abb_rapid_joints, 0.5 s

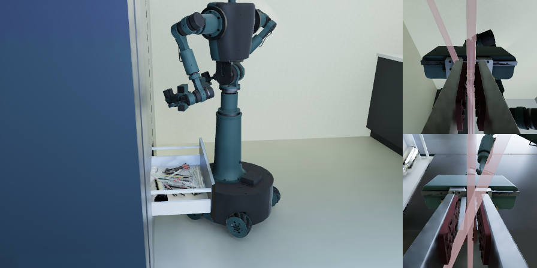R joints 123 -125 131 52 32 -109 -22, 305 2 419, -28 96 0, -1 0 100, 12. L joints -66 -90 120 -98 -93 43 19, 328 33 421, 31 -95 0, 0 0 100, 5. Base. Camera -987 1766 943, 54 -77 -34, -82 -58 0
T_ROB_R: MoveAbsJ [123.5,-124.8,131.4,52.0,32.3,-109.4,-21.8], vmax, fine, tool0;
T_ROB_R: g_MoveTo 12.5;
T_ROB_L: MoveAbsJ [-66.0,-89.5,119.8,-98.2,-92.8,43.1,19.0], vmax, fine, tool0;
T_ROB_L: g_MoveTo 4.7;
Set_base [0.0,0.0,0.0];

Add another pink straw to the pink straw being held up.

T_ROB_L: MoveAbsJ [-67.2,-91.8,121.2,-96.1,-90.8,42.0,18.9], vmax, fine, tool0;
T_ROB_L: g_MoveTo 2.6;
